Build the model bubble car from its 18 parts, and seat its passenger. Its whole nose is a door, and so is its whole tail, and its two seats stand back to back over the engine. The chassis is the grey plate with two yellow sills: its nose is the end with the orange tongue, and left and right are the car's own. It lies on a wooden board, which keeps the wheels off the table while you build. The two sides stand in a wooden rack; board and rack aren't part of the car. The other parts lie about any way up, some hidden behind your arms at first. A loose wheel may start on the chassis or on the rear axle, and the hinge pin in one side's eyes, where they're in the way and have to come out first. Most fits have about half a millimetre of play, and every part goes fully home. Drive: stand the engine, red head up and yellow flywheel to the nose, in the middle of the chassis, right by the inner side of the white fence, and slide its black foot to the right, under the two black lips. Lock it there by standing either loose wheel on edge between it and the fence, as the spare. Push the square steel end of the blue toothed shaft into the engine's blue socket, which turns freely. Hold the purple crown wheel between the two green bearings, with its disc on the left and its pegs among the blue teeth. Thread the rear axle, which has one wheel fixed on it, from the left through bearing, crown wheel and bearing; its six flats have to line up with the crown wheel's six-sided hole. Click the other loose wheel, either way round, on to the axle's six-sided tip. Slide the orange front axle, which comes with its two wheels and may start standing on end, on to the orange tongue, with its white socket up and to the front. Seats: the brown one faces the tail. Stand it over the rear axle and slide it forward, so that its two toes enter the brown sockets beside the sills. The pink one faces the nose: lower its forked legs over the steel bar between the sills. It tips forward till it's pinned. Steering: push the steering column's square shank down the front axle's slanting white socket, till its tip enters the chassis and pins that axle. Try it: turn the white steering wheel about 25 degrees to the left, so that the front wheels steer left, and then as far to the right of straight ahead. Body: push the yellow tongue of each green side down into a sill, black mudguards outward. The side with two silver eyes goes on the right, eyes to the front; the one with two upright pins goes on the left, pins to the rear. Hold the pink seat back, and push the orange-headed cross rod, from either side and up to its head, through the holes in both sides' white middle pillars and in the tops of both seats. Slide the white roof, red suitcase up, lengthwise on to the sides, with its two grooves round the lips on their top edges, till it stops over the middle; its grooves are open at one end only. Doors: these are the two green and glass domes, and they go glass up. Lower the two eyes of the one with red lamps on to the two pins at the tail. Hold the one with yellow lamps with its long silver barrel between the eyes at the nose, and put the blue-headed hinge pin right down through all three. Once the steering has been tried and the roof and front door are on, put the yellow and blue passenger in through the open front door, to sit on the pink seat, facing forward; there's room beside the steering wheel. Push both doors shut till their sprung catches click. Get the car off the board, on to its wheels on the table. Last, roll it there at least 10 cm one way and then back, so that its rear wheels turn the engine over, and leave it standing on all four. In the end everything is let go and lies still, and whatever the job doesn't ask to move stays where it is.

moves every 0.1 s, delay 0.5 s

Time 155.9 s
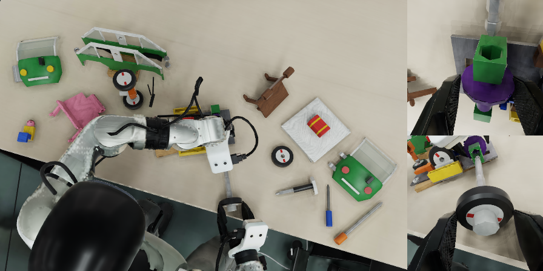C572 R510722283479526594593534511052e535676220 L504724325514595529403519485045e453668305

R499500502
R499500504
R498500506
R498500506
R498500509
R498500512
R498500514
R499500514
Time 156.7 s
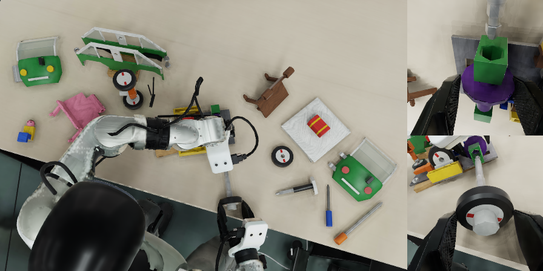C572 R510722284479526594593534512052e535676220 L504724325514595529403519485045e453668304

R499500513
R499500512
R499500512
R499500512
R498500511
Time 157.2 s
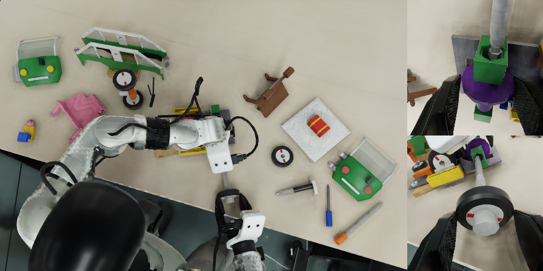C572 R509722288478526594593534512052e535677222 L504724325514595529403519485045e453668304

R498500510
R499500508
R499500508
R499500509
R499500509
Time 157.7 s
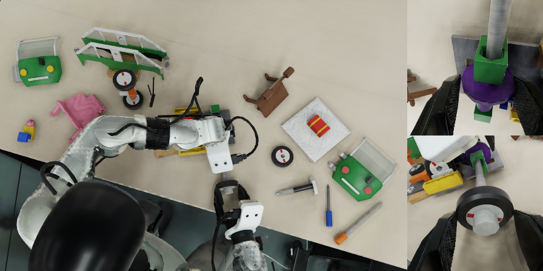C572 R508722293478526594593534512052e536679225 L504724325514595529403519485045e453668304

R499500506
R500500503
hold
hold
hold
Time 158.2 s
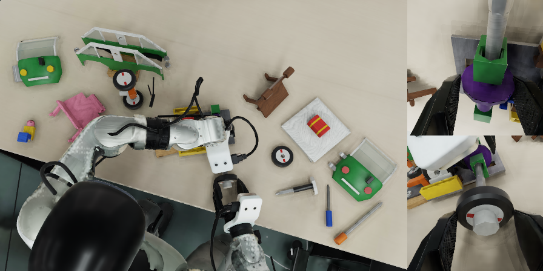C572 R508722296479526594593534512052e536680226 L504724325514595529403519485045e453668304

hold
hold
hold
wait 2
R499500505
R499500509
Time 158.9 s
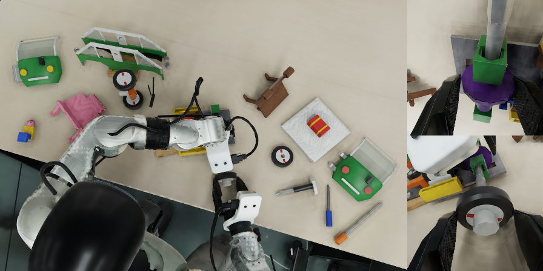C572 R508723297479526594593534512052e536680227 L504724325514595529403519485045e453668304

R499500512
R499500512
R500500512
R500500511
R500500510
R499500509
R500500508
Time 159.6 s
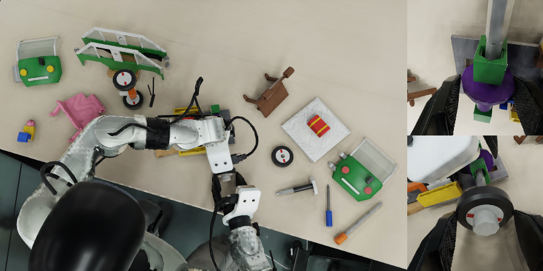C572 R507723301478526594593535512052e536681229 L504724325514595529403519485045e453668304

R499500508
R500500507
R500500505
R500499504
R500499505
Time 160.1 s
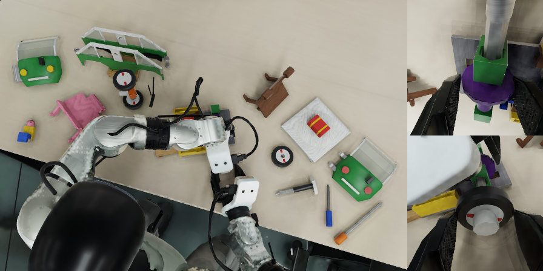C572 R507722305478526594593534512052e536683231 L504724325514595529403519485045e453668304

R500500505
R500500505
R500499504
R500499502
hold
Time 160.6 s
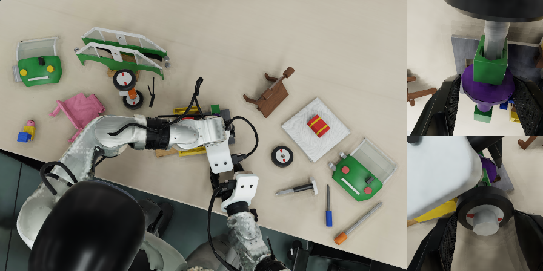C572 R506722307478526594593534512052e535684233 L504724325514595529403519485045e453668304

hold
R500499503
R500499505499500500490
R500499506
R500499506
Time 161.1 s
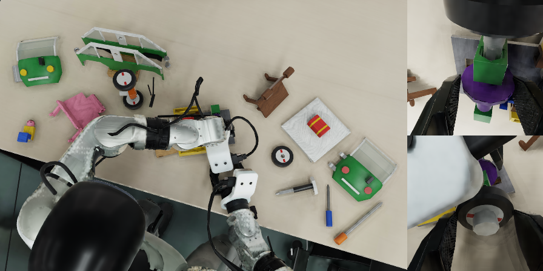C572 R506723309478526594593534512052e535684234 L504724325514595529403519485045e453668304

R500499504
R501499502
R501499502
R501499502
R501499502
hold
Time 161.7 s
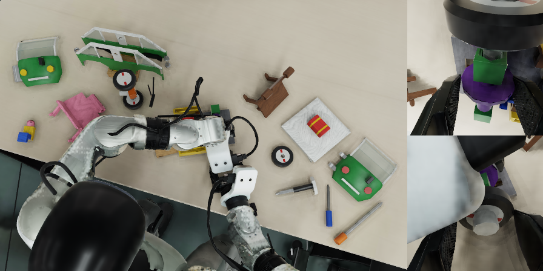C572 R506723310478527594593535512052e535684235 L504724325514595529403519485045e453668304

hold
hold
L500500500500500501514
L500500500500500501508
L500500500500500501505
hold
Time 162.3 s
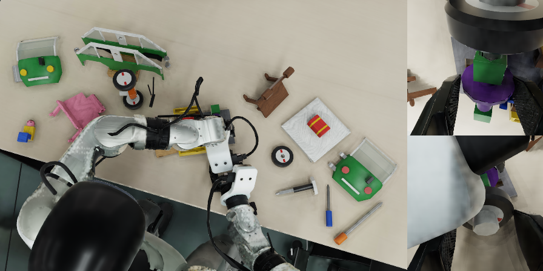C572 R506723311478527594593535512052e535684235 L504724325514595529403519485045e454668304

hold
hold
L499493502
L498487504
L498483509
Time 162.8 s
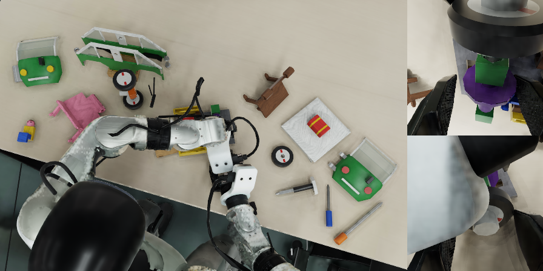C572 R506723311478527594593535512052e535684235 L504724324514595529403519485052e454668304

L499482511
L499482514
L497483516
L498489510
L499495505
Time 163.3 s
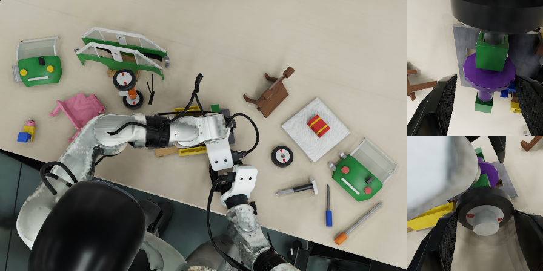C572 R506723311478527594593535512052e535684235 L504721326513595530403518485052e454667305

hold
hold
hold
hold
R500500502
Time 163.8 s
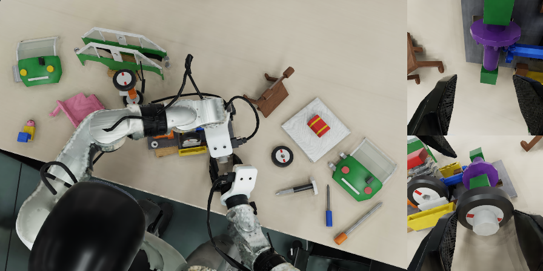C572 R506723311478527594593535512052e535684235 L503715331513595529403518485052e453663305

R499500504
R499500505
R499500505
R499500506
R499500506
R499500506
R499500505
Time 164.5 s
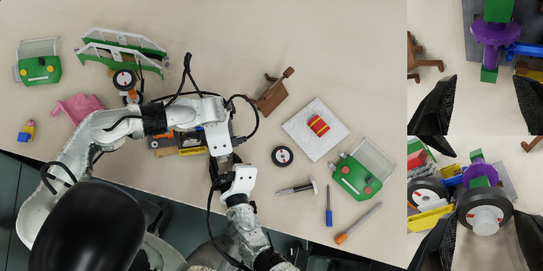C572 R506722312478527594593534512052e535684236 L503714331513595529403518485052e453663305

R499500504
R499500502
hold
hold
hold
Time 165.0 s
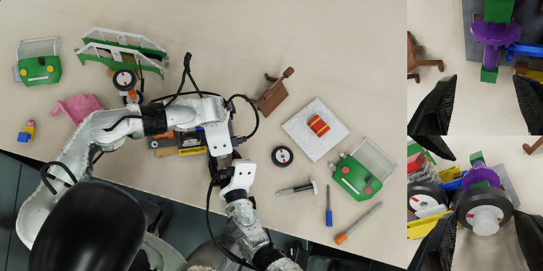C572 R505722314478527594593534512052e535685237 L503714331513595529403518485052e453663305

R500500500
R501500499
R501500499500500500514
R502500499500501500509
R502501499500501500506
R500502498
R500502498
R499503498
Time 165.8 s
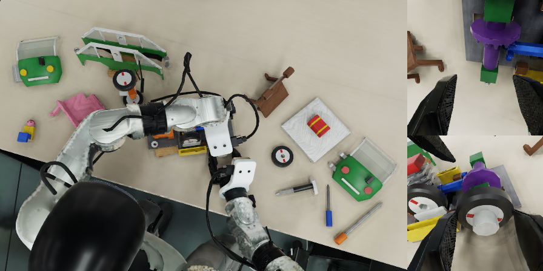C572 R505722315478527594593535512052e535685238 L503714332513595529403518485052e453663305

R499502498
R499502499
hold
hold
L495490503500499499500
L491479507499498497500
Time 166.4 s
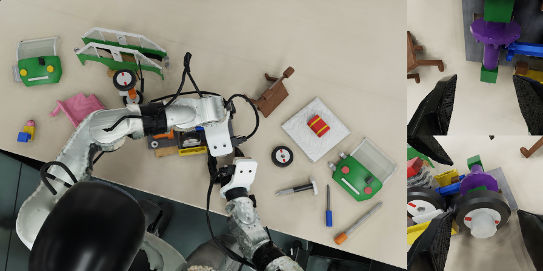C572 R506722315479526594593534511060e535685238 L503714332513595529403518485052e453663305

L485472510499498496500
L482472511498498496500
L471470514498498496500
L463467516498498495500
L462472512498499496500
L468479505498500496500
L471483503498500496500
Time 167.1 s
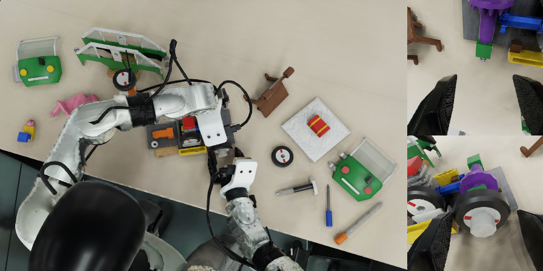C572 R506722315479527594593535511060e535685238 L497705337516594530405522480052e445658308

L481488501498501497500
L480489499498501497500
L475489498498500497500
L466486499499498496500
L479492496499500497500
